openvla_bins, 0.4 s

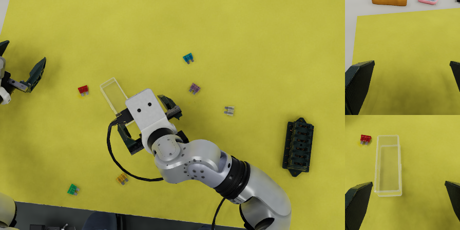R -58 -9 959, -37 -50 78, 86 -50 9, 80. L -289 -119 995, 43 -77 47, 90 41 -15, 80. Camera 992, 0 -21 -98

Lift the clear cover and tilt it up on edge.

120 129 129 125 129 127 255 128 128 128 128 128 128 255
